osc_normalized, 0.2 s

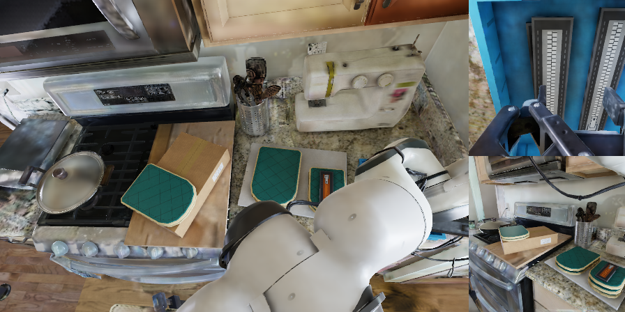R 461 -596 60, 21 2 -98, 13 99 4, 63. Camera 142 -205 847, 53 16 -83, 7 -99 -15

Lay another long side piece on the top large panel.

[0.002, 0.005, 0.004, 0.002, 0.004, -0.005, -0.44]
